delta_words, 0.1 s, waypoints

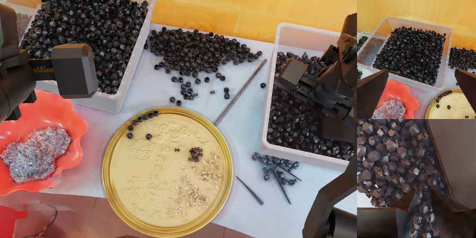R 297 582 252, 10 99 14, 82 0 -57, 19. L -197 341 218, -4 65 76, 100 1 5, 86. Camera 657, 0 94 34, 100 0 0

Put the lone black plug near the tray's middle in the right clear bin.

R up 1 tipaway 0 close 1 L right 1 up 1 tipaway 0
